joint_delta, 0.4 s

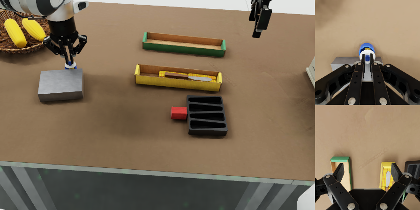R joints 24 6 -19 -111 3 114 99, 570 -312 175, -1 -1 -100, -100 6 1, 87. L joints -25 7 9 -126 -2 131 -21, 523 261 54, -2 0 -100, 16 -99 0, 12. Camera -246 -17 721, 66 -1 -75, 3 -100 4

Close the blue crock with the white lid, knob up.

R500500500500500500500501 L498489501499504500481488
